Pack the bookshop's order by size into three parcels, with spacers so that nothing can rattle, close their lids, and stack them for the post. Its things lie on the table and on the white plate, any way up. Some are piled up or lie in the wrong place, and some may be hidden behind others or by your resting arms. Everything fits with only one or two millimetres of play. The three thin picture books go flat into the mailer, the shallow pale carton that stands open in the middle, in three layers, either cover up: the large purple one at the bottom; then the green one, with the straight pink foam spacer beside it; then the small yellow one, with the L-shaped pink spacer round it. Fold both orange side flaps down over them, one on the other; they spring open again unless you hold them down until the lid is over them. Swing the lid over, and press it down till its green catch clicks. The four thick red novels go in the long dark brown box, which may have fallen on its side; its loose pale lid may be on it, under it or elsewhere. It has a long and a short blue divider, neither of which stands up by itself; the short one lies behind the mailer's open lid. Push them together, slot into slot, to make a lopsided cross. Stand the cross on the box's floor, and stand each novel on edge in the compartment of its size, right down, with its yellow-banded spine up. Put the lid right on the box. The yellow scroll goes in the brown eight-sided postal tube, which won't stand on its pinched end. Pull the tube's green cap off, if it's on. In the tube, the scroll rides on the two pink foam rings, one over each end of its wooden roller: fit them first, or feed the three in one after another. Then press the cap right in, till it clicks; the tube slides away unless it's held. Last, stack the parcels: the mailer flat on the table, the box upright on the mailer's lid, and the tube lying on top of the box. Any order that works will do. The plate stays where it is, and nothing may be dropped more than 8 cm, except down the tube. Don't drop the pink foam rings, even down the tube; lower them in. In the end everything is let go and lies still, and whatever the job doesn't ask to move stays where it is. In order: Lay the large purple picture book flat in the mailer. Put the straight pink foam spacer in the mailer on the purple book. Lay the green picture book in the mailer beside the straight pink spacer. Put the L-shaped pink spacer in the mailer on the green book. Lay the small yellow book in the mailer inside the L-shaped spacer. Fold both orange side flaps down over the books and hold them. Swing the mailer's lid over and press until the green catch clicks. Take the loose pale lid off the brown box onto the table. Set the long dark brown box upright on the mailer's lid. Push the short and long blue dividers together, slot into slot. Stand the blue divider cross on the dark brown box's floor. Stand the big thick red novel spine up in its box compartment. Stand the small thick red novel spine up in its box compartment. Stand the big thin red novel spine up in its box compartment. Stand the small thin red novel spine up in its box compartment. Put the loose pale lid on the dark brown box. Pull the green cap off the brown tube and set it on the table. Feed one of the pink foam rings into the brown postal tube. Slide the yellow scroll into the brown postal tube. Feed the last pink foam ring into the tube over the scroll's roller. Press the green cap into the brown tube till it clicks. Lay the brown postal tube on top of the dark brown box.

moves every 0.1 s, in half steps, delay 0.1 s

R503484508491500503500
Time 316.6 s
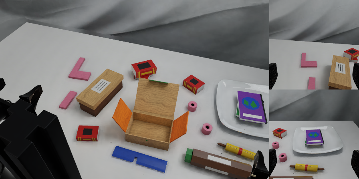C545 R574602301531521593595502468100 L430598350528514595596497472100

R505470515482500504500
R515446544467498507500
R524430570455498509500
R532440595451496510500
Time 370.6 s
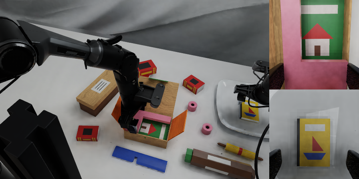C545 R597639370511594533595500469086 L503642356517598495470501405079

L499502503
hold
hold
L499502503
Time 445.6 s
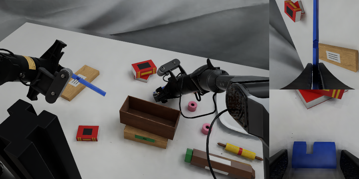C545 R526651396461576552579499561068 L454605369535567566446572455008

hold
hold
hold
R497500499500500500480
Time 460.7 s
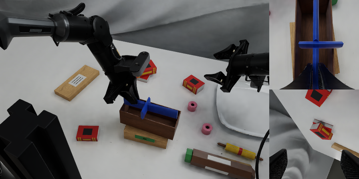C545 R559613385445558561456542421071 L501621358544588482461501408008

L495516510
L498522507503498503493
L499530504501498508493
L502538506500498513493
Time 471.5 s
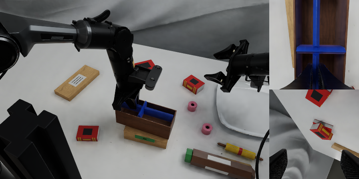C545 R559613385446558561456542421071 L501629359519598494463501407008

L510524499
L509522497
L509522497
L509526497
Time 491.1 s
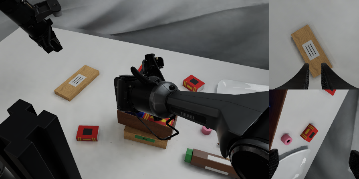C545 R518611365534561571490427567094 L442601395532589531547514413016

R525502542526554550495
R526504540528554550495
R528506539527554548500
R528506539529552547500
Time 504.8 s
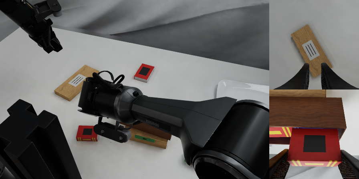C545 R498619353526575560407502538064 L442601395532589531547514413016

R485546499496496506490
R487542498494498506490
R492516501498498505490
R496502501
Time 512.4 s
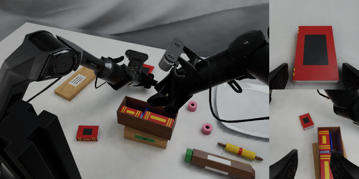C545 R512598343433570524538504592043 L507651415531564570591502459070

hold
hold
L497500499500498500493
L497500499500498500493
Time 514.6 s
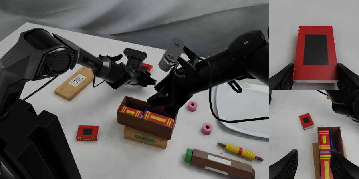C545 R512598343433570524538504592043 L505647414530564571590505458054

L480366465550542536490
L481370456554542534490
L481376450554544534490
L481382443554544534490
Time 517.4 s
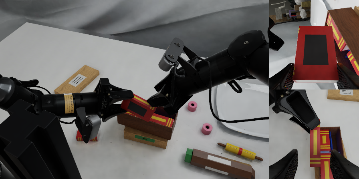C545 R512598343433570524538504592043 L497611347592525530472596505054

L508490497
L506492498
L504494499
L502496499
hold
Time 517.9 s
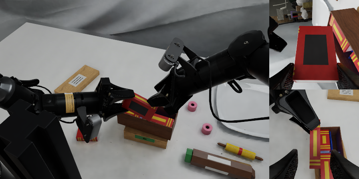C545 R512598343433570524538504592043 L497610347593524529473596506054

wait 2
R481518506
R464536512501498502500
R460542514
R463544510
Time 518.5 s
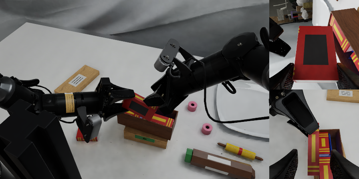C545 R509600344433570525539504592043 L497610347593524529473596507054

R478532503
R485524501
R495516498500498500495
R496512495500498500494
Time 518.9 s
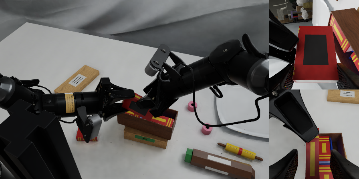C545 R505604346432569525539504592042 L497610347593524529473596507054

R498512494
R500510494
R500510494
R500510494
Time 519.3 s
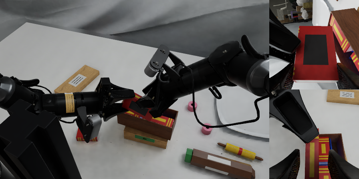C545 R505604346432569526538503592037 L497610347593524529473596507054

R498508494497498499495
R499506496497498499495
R499504498
hold
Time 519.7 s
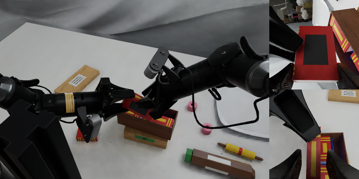C545 R505605346432569525538504592033 L497610347593524529473596507054

hold
hold
R500500500500500500495
R500500500500500500495
hold
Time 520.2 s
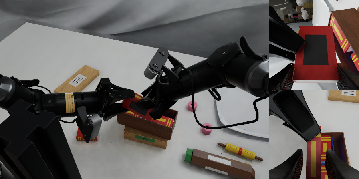C545 R505606346432569525538504592029 L497610347593524529473596507054

hold
hold
hold
R500500500500500500481
R500500500500500500481
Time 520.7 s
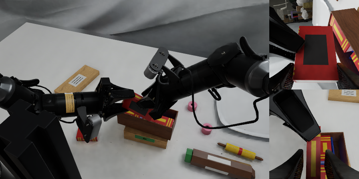C545 R505606346432569525538504592023 L497610347593524529473596507054

R501498502500500500490
R501500502500500500492
R501500502500500500492
R501498502502500499492
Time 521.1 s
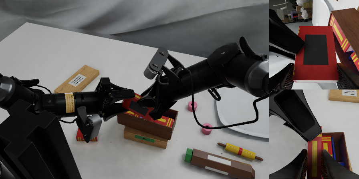C545 R505606346432569524538504593018 L497610347593524529473596507054

hold
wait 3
L500500500500500500517
L500500500500500500517
L500500500500500500511
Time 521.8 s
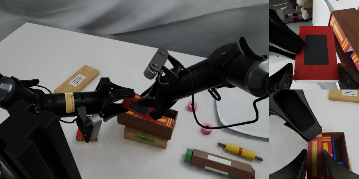C545 R505606346432570524538504593018 L497610347593524529473596507063

hold
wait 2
R509504508498500494490 L470496493
R520508516496498489490 L442490486
R542520530494496475490 L447496488
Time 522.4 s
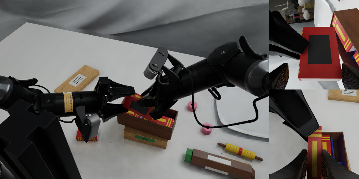C545 R505606346433570525537503593018 L496608347593522529474596508069

R560530539490496463490 L470504491
R565532537490500463490 L487508498
R563528531491502467490 L492508501
R547520520492502477490 L492508503
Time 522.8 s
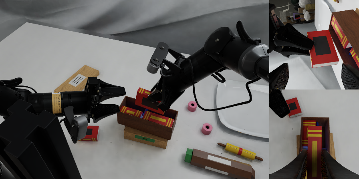C545 R513609353446582522535499594018 L492607345593522528474596509069

R534512512495502485490 L492508503
R520506504496502493490 L494506502
R510504499 L496506501
R508502497 L498504501
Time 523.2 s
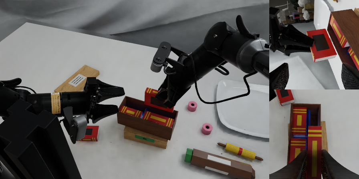C545 R517611356453586521536497593018 L491608345593523528474596507069

R505502496
R505502496
R506502498
R506502498
R504502499
hold
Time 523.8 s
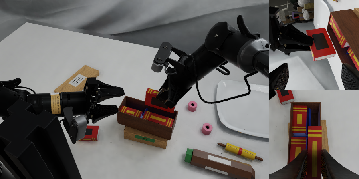C545 R518611355453586520536498593018 L491608345593523528474596507069

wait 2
R499514498
R499528498496498501490
R501534497
R504536499
R505530502
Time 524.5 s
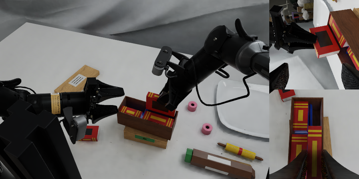C545 R518615355454587517536501593018 L491608345593523529474596507069

R506524506
R504526507
R501526504
R501528504
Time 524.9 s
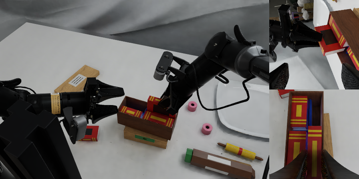C545 R519619355453587516535501594018 L491608345593523529474596507069

R501520502
R501518502
R498520501
R498522501
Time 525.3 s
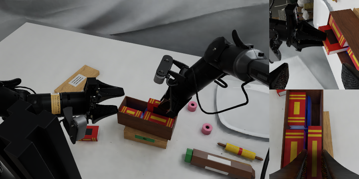C545 R519621355453587517535501594018 L491608345593523529474596507069

R498524501
R498518501
R498512501
R498506501
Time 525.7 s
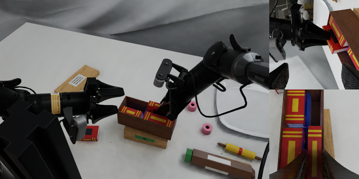C545 R519624355453587517535501593018 L491608345593523529474596507069

R498504501
R500504500
hold
hold
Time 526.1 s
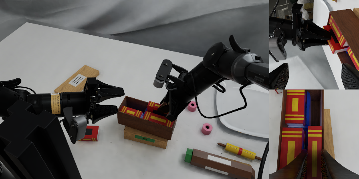C545 R519625355453587517535501594018 L491608345593523529474596507069

hold
hold
R500500500500500500514
R500500500500500500510
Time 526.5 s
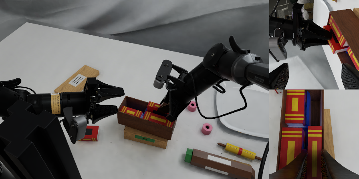C545 R519625355453586517535501594019 L491608345593523529474596507069

R500500500500500500506
hold
hold
hold
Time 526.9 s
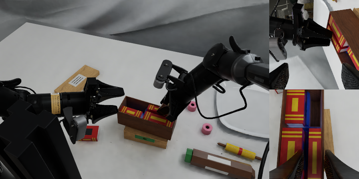C545 R519625355453586517535501593027 L491608345593523529474596507069

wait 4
R499488498 L491500518498492501500
R499476498 L481500536498484501500
R491442499502502499505 L457500572498468501500
R484410503506504500505 L437498600498456501500
R458396502501520497516 L419496610496450501500
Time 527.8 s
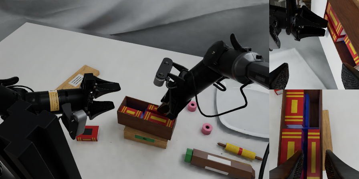C545 R519621356453586518537500593030 L486609352589525538472596503069

R434400499496534495513 L411494611496448501500
R414436496485550493519 L405492604498448501500
R408468496478560493513 L399492600497448499500
R406492496478566493519 L390490592497448499500
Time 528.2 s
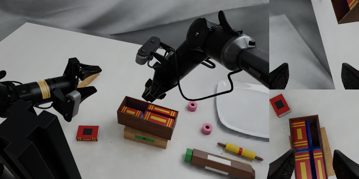C545 R509608357459588524554501584053 L472610369574528561471595491069

R406510498478568493513 L385490586497448499500
R404518497483570493519 L380490575497446499500
R403518495490572495514 L375492568497446497500
R398522492496574499513 L368492558497446497500
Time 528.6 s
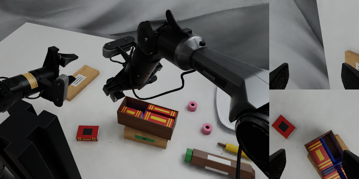C545 R492610356472592527581507559078 L453610382552530580476595479069

R396524491501574502507 L365492550497448497500
R397542489503570503500 L363492538497448497500
R400560486504566501500 L363492532499448496500
R423586486502550495500 L361492520499448496500
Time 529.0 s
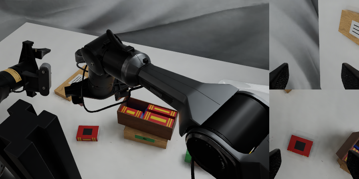C545 R474616354484593534597508524088 L431611389527533590485594470069

R447604486499538490500 L358490512499448496500
R469598489496524489500 L358492500497448497500
R484582495498518488500 L358492491498448494500
R490552497499512492500 L363492481498448494500
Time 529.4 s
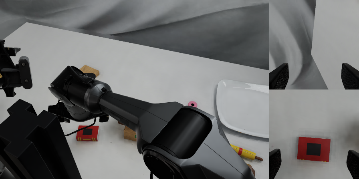C545 R465634351495594534600503504088 L408612390500536593498593464069

R493530498502508493500 L364494474498450494500
R496508499503504497500 L385492474500456494500
R496496499 L404492473501464496500
R498492501 L434490480501474497500
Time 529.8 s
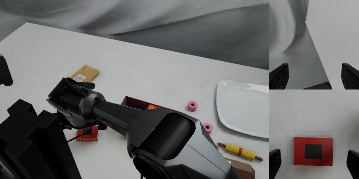C545 R464641351500594533600500500088 L388612385476539589511592463069

R498490501 L453488486502482499500
R498492501 L473488494503490501500
R498492501 L485486501503496501500
R498492501 L491486503
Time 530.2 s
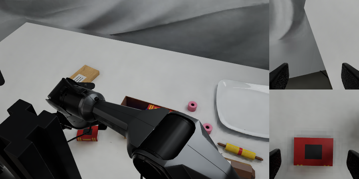C545 R464641351500594534600500500088 L381613382468540586516591463069

R498492501 L493486504
R500494500 L495488504
L498488505
L497490503
